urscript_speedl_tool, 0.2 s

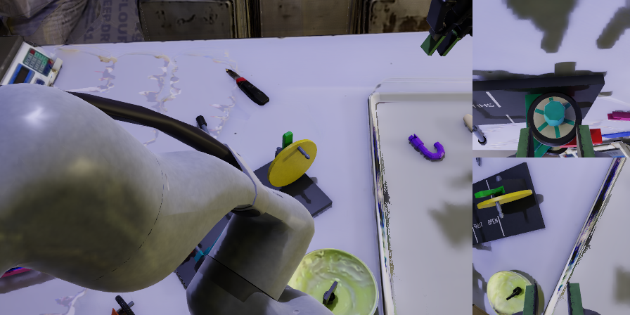R 271 506 612, -41 91 1, 87 40 28, 23. L -97 773 354, -40 72 57, -83 -2 -56, 34. Camera 846, -7 78 63, 100 9 0

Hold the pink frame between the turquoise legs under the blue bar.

speedl(in_tool([0.000, 0.000, 0.000, 0.00, 0.00, 0.00]), a=5) # right
rq_move(186) # right
speedl(in_tool([-0.132, 0.098, -0.016, -0.62, 0.20, -0.22]), a=5) # left
rq_move(140) # left
